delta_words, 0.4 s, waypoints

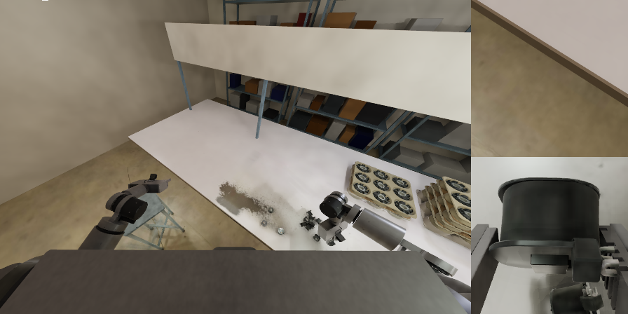R 504 802 159, 19 91 -36, -92 3 -39, 32. L -421 646 429, 1 66 75, 100 -1 -1, 78. Base. Camera 890, 0 72 69, 100 -1 0

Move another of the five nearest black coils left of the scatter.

R left 35 up 66 away 43 tipaway 22 cw 10 tipleft 2 close 32 L right 0 tipaway 0 close 1 B500500499
